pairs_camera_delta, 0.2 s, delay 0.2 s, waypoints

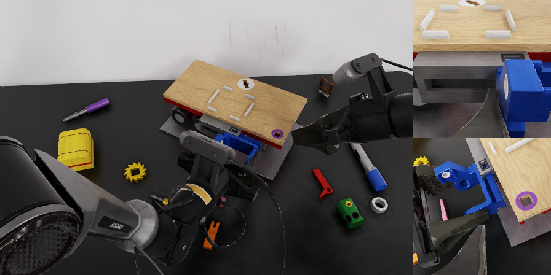R 174 -14 553, -61 11 78, 73 -30 62, 80. L 52 28 621, 50 -49 71, 86 38 -34, 66. Camera 567, -3 -62 -78

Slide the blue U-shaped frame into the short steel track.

R: position x=+0 y=-1 z=+0 rotation rx=+0.4 ry=+0.0 rz=+0.2 grip=+1 | L: position x=-12 y=-6 z=+4 rotation rx=+0.2 ry=+0.1 rz=+0.1 grip=+3
